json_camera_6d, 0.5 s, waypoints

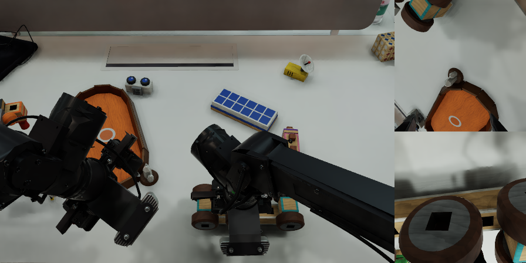R 79 137 679, 3 38 92, -100 0 3, 31. L -124 93 584, 29 27 92, -61 79 -4, 62. Camera 698, -2 -61 -79
{"right": {"position": [0.079, 0.137, 0.679], "rotation": [-0.007, 0.923, -0.384, -1.000, 0.005, 0.031], "gripper": 0.031}, "left": {"position": [-0.124, 0.093, 0.584], "rotation": [0.739, 0.548, -0.391, -0.607, 0.794, -0.037], "gripper": 0.062}}

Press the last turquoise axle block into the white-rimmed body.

{"right": {"position": [0.079, 0.139, 0.681], "rotation": [-0.010, 0.929, -0.371, -1.000, 0.002, 0.031], "gripper": 0.018}, "left": {"position": [-0.124, 0.093, 0.584], "rotation": [0.740, 0.547, -0.391, -0.607, 0.794, -0.037], "gripper": 0.062}}
